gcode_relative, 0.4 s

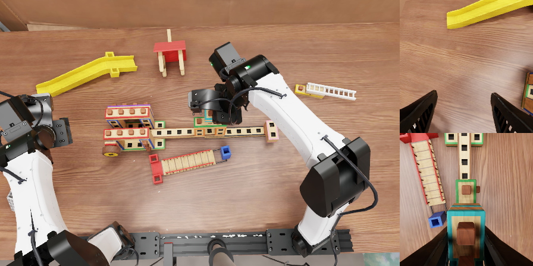R 334 -18 156, 4 27 -96, 100 1 5, 31. L 300 429 170, 49 29 -82, 22 -95 -21, 65. Camera 27 32 872, 34 0 -94, -2 -100 -1

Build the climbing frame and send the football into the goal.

T1 G91 G1 X1.5 Y-0.1 Z-10.5 A-0.8 B1.3 C0.0 S0.3
T2 G91 G1 X0.0 Y0.0 Z0.0 A0.0 B0.0 C0.0 S65.5
